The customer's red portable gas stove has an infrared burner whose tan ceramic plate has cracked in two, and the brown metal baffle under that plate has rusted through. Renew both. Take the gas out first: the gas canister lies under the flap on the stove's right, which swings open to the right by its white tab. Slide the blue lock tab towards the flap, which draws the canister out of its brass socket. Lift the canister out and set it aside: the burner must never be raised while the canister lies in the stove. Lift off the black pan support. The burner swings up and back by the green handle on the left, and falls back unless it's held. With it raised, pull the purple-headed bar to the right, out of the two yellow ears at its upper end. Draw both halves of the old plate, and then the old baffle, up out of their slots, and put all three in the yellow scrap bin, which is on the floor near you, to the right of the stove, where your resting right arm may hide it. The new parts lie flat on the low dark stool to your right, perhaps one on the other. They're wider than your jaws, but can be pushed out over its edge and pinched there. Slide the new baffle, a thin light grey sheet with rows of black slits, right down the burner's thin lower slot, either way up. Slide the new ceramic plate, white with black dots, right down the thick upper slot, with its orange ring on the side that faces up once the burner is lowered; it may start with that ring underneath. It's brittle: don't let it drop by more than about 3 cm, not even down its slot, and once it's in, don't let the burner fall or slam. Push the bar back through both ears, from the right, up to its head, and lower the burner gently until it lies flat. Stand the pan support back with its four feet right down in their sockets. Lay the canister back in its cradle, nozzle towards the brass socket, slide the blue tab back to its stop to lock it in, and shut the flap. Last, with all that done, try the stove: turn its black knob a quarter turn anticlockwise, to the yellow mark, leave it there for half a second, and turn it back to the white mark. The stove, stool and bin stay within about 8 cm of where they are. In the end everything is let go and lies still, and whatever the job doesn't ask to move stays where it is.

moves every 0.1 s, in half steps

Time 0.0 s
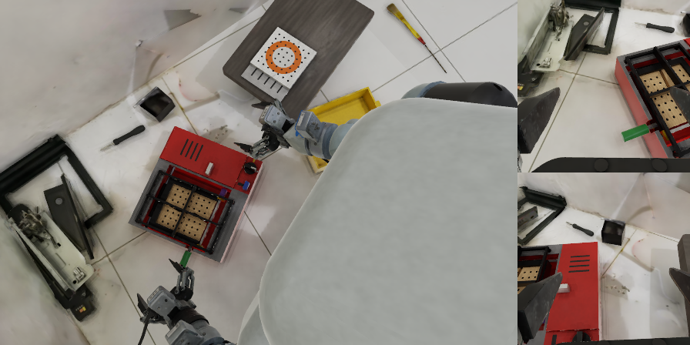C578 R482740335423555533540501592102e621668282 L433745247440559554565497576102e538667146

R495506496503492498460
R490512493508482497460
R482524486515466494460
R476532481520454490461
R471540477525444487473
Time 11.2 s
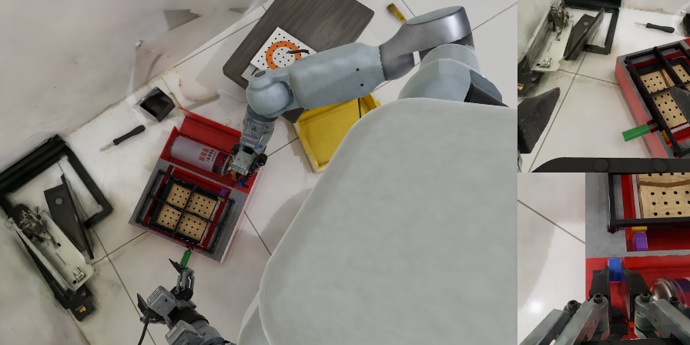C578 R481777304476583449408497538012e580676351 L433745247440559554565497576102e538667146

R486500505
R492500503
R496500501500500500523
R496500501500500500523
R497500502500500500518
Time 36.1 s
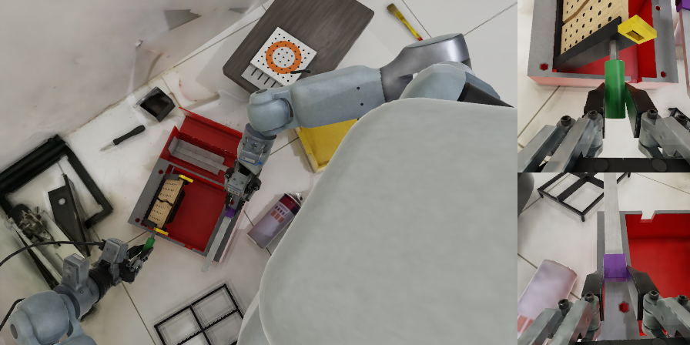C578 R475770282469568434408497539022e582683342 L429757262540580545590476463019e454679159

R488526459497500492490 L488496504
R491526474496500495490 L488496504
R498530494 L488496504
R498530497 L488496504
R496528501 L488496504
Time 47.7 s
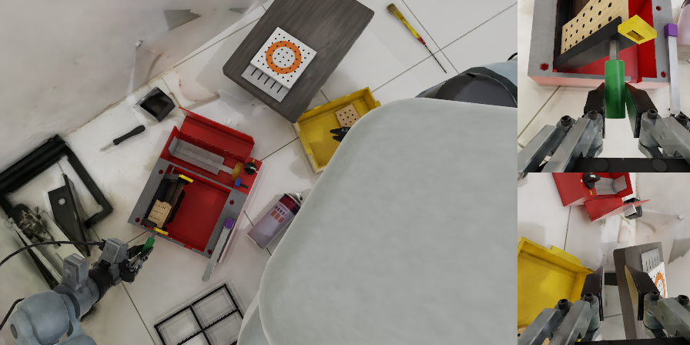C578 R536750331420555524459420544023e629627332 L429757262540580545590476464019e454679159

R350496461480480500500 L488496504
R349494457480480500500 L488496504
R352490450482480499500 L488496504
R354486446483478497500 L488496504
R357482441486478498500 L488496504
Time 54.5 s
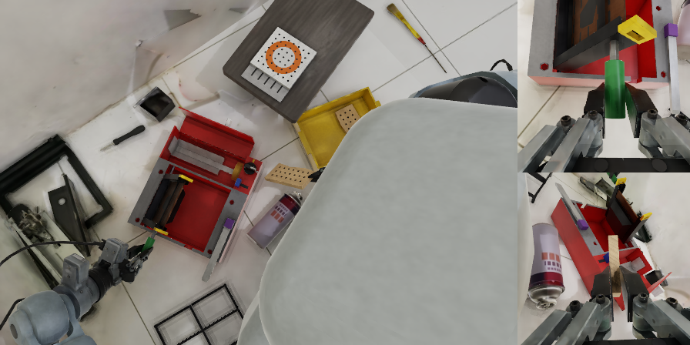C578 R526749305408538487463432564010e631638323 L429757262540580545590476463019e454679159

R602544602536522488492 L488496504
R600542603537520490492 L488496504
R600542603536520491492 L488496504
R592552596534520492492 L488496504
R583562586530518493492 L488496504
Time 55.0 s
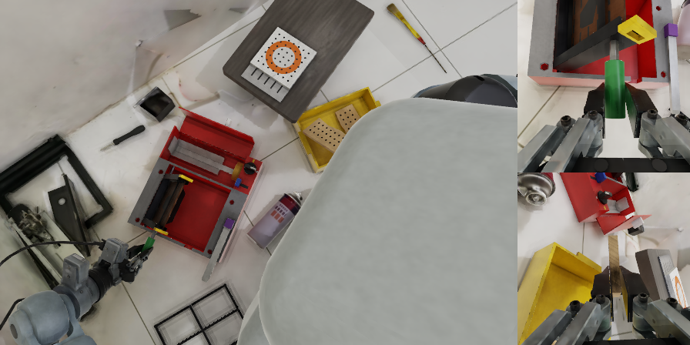C578 R548758328411543513468419548010e634637315 L429757262540580545590476463019e454679159

R547578557518510494492 L488496504
R519590533508504497492 L488496504
R501574514 L488496504
R501558509 L488496504
R501542504 L488496504
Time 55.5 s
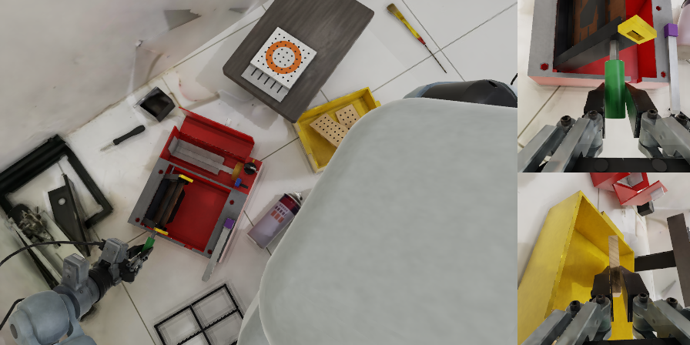C578 R554777336413544521468416543010e629654309 L429757262540580545590476463019e454679159

R500536503 L488496504
R500520500500500500514 L488496504
R500506500500500500514 L488496504
R500500500500500500512 L488496504
L488496504
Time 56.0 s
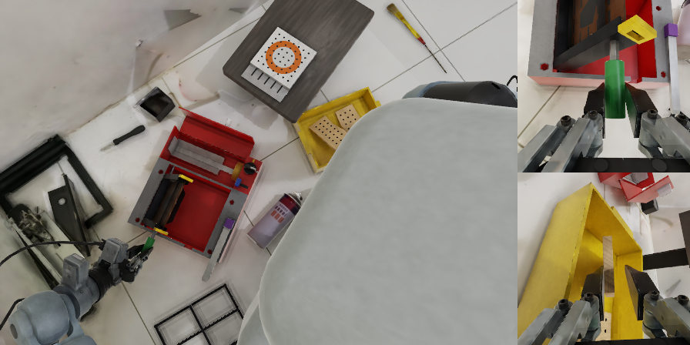C578 R554780336413544521468416543023e628657308 L429757262540580545590476463019e454679159

L488496504
L488496504
L488496504
L488496504
L488496504
L488496504
R516490495 L488496504
R536480491 L488496504
R534436492508500494500 L488496504
R520398497517500490500 L488496504
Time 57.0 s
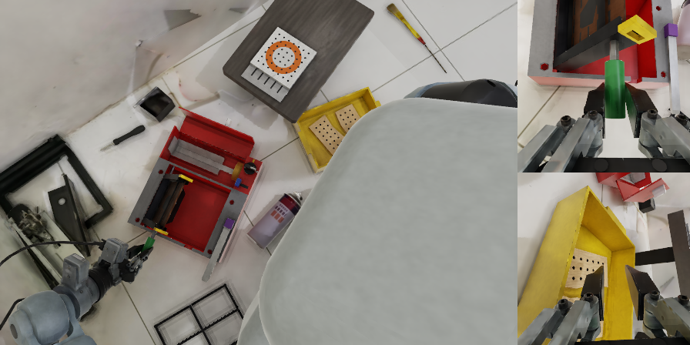C578 R559772335414545524466415539023e631649309 L429757262540580545590476464019e454679159

R494368495520498490500 L488496504
R477360492519496489500 L488496504
R429390485507492492500 L488496504
R391426476495488494500 L488496504
R364466473486486498500 L488496504
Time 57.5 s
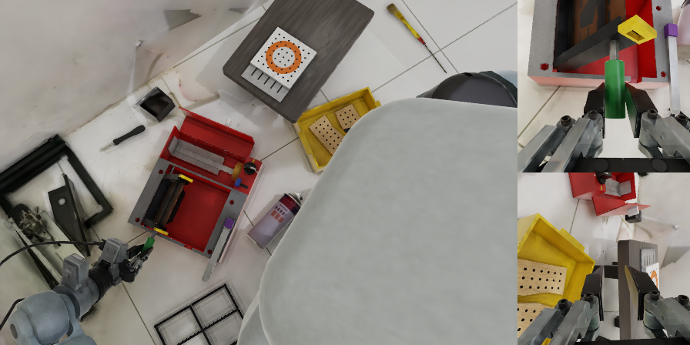C578 R545750332417552522455416531023e635625317 L429757262540580545590476464019e454679159

R357490471480486500500 L488496504
R353502471478484501500 L488496504
R352504470478484501500 L488496504
R354502466479484498500 L488496504
R354500460479484498500 L488496504
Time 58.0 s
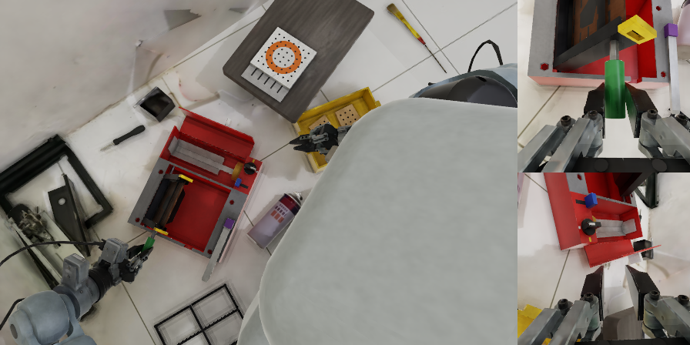C578 R511752324418558500448425541023e629638328 L429757262540580545590476464019e454679159

R356494452482484496500 L488496504
R361492446485482493500 L488496504
R362486437487482492500 L488496504
R367484434487484489500 L488496504
R371480426489482488500 L488496504
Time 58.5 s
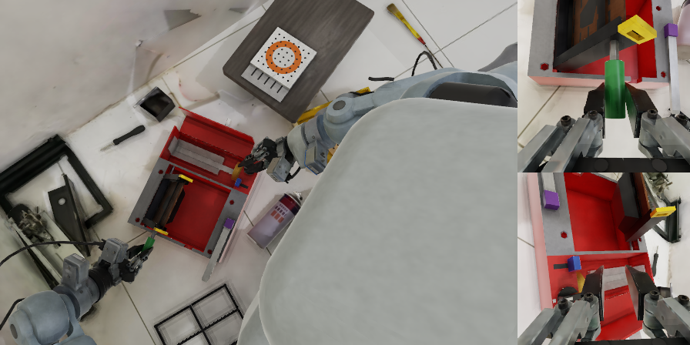C578 R483753310426564482435437542023e618659331 L429757262540580545590476464019e454679159

R372476420491482487500 L488496504
R377476419491482487500 L488496504
R378476418491482487500 L488496504
R395484438495486489500 L488496504
R409488453495490494500 L488496504
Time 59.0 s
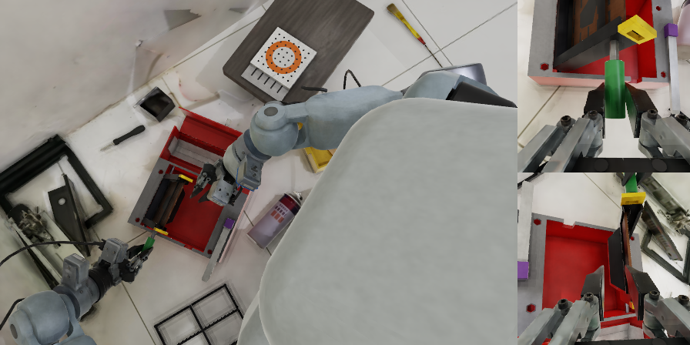C578 R453748289440571465421450535023e589687330 L429757262540580545590476464019e454679159

R436500473498496497500 L488496504
R453504487 L488496504
R480508497 L488496504
R494504499 L488496504
R501504502 L488496504
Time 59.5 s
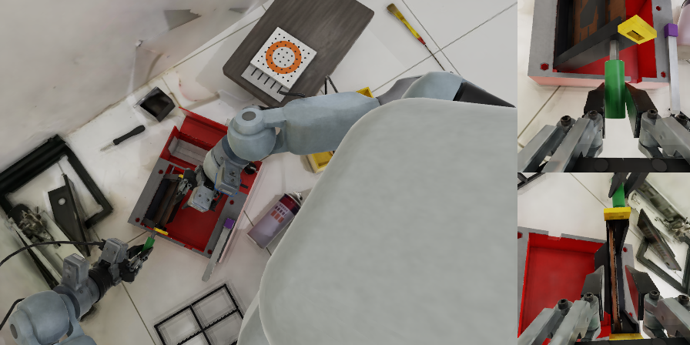C578 R445749286440572464420451535023e580692328 L429757262540580545590476464019e454679159

L488496504
L488496504
L488496504
L488496504
L488496504
L488496504
L488496504
R491516504 L488496504
R483532507 L488496504
R480538507 L488496504
R481536509 L488496504
R483530507 L488496504
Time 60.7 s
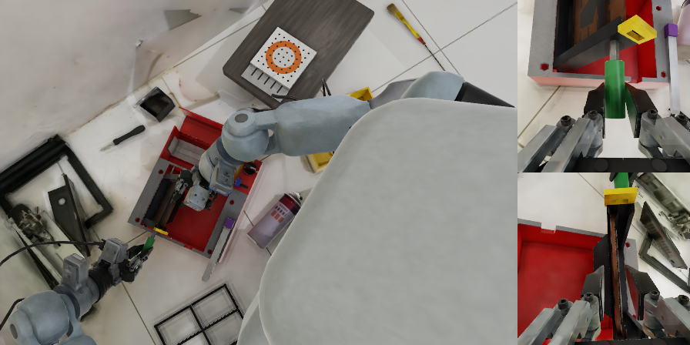C578 R442756287441572464420451535023e576694327 L429757262540580545590476464019e454679159

R486526508 L488496504
R492514503500498500478 L488496504
R497506500500498500478 L488496504
R499500498500500500486 L488496504
L488496504
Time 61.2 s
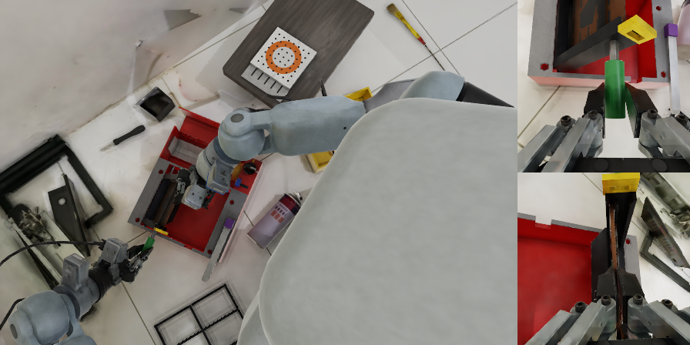C578 R440759288441572464420451534004e575694327 L429757262540580545590476464019e454679159

L488496504
L490496503
L490496503
L490498503
L490498503
L490496503
R509486496 L491496504
R517472493 L490498503
R526450488 L490498503
R534436485 L490496503
R540422480 L490496503
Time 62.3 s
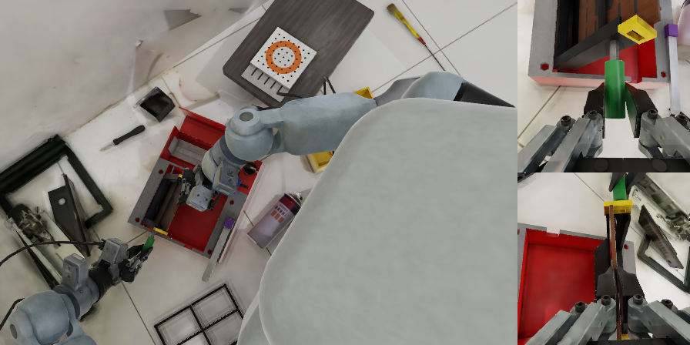C578 R446749286441572464420451535004e580692328 L429757262540580545590476464019e454679159

R543414478 L490498503
R548410477 L490498503
R548408477 L490498503
R556420479495500504497 L491496504
R565432480490504507497 L491496504
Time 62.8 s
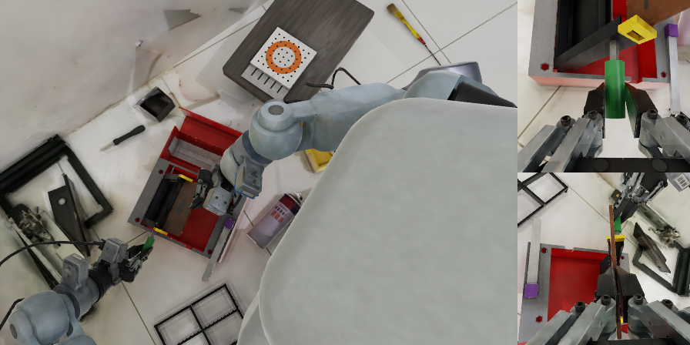C578 R456730282440571464420451535004e589687331 L429757262540580545590476464019e454679159

R579474487483508510497 L490498503
R587506493476512515497 L490498503
R598532505473516514497 L491498504
R606542506471518514497 L491498504
R615550512471520514497 L490498503
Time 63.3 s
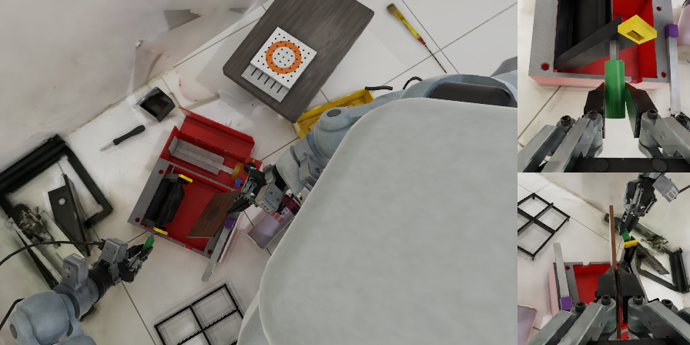C578 R479730280424550457435450557004e619662326 L429757262540580545590476464019e454679159

R622554515471520514497 L490498503
R632558525477522512497 L491498504
R637560538484524512497 L491498504
R636558554496526508497 L490498503
R581538540503516500497 L492498503
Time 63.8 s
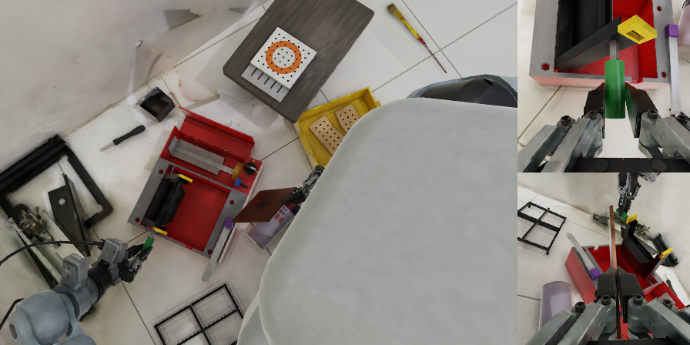C578 R509741287412534467453452574004e631645318 L429757262540580545590476464019e454679159

R530516518502506496497e504486505 L492498503
R496496508e497498512 L492498503
R495494504 L492498503
R494496502 L492498503
R494496502 L492498503
R495496504 L492498503
R495496504 L492498503
R495496504 L492498503
R495496504 L492498503
R495496504 L492498503
R495496504 L492498503
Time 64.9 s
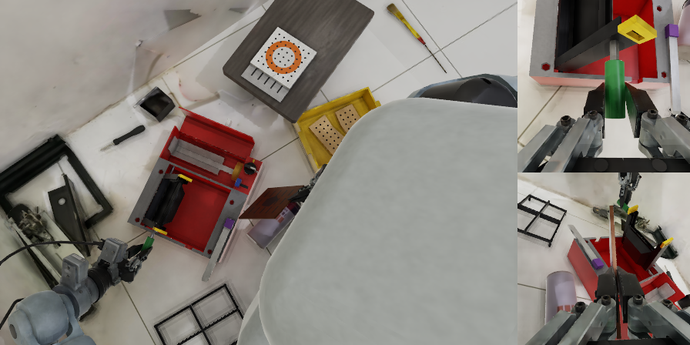C578 R511743288412536469454452575004e631643319 L429757262539580545590476464019e454679159

R497496502 L492498503
R497496502 L492498503
L492498503
L492498503
L492498503
R513504518506504501514 L492498503
R529510533510508500513 L492498503
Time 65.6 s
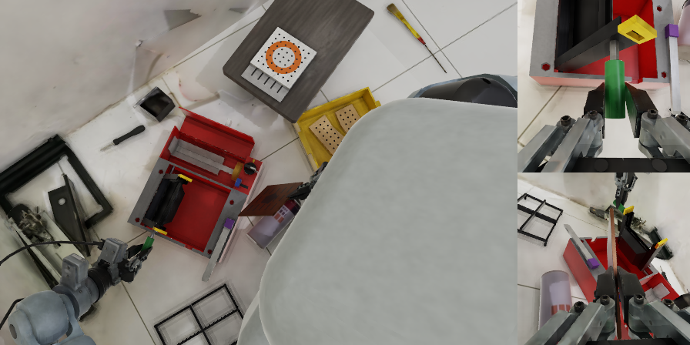C578 R511742291411535471456449574009e632642318 L429757262539580545590476464019e454679159

R562526564518516494511 L492498503
R584538587527520493500e513456501 L492498503
R602544602533524491500e512456496 L492498503
R609546601532524489500 L492498503
R616548598532526489500 L492498503
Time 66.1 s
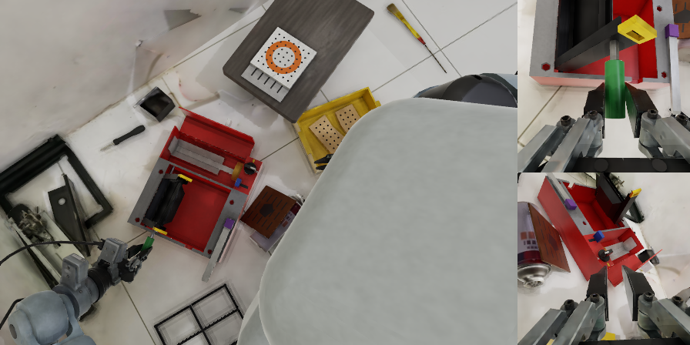C578 R531749314409542498468433567016e635634314 L429757262539580545590476464019e454679159

R618546597535528490500 L492498503
R625548592535528490500 L492498503
R627546588535528490500 L492498503
R620554583532526489500 L492498503
R608560577530524490500 L492498503
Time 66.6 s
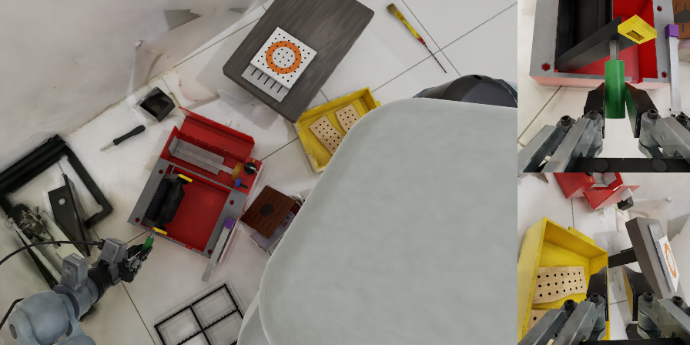C578 R558759336415542532478417551016e636638301 L429757262539580545590476464019e454679159

R568580552520514493500 L492498503
R533598528509506496500 L492498503
R508584511 L492498503
R506568505 L492498503
R507550500 L492498503
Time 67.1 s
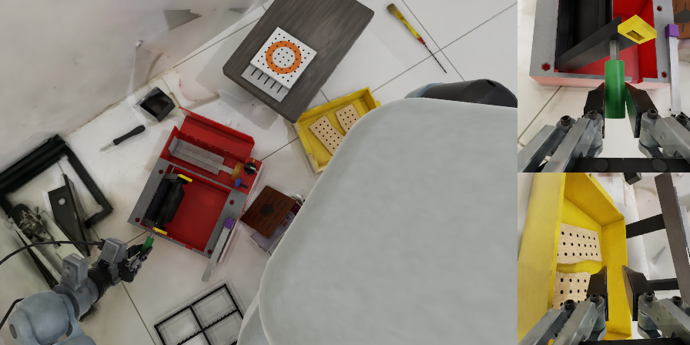C578 R564775342417541538478414546016e630655298 L429757262539580545590476464019e454679159

R504542499 L492498503
R505524496 L492498503
R505512496 L492498503
R505506496 L492498503
R504504495 L492498503
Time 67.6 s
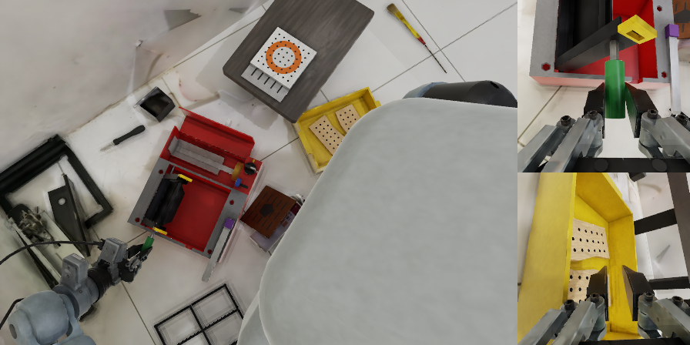C578 R565780342418542539478414546016e628659298 L429757262539580545590476464019e454679159

R504504495 L492498503
R504504495 L492498503
R504504495 L492498503
R504504495 L492498503
R504504495 L492498503
R504504495 L492498503
R502502496 L492498503
L492498503
L492498503
R516492491 L492498503
R531482485 L492498503
R532444486509500496512 L492498503
